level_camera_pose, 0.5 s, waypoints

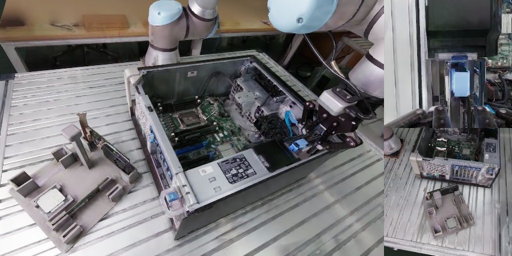R 337 334 283, -2 100 -1, -42 0 91, 24. Camera 495, 11 74 66, 99 -15 0
R584584321498600499458500591024

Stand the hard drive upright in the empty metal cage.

R584583321498600499458500591039
